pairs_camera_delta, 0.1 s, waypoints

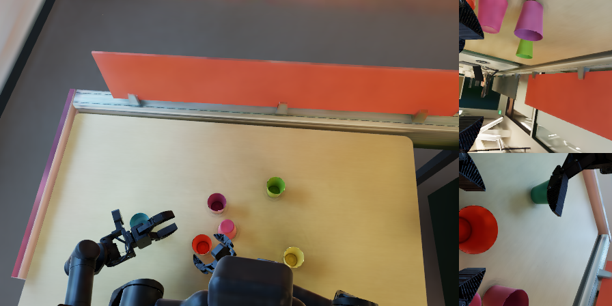R -92 342 1358, -59 -28 76, 70 -65 31, 95. L -189 235 1303, 87 -39 29, 3 -57 -82, 94. Camera 1495, 1 -41 -91

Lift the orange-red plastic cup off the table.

R: position x=-1 y=+1 z=+1 rotation rx=+0.0 ry=-0.1 rz=-0.1 grip=-1 | L: position x=+1 y=-1 z=+0 rotation rx=-0.2 ry=-0.1 rz=+0.2 grip=+1
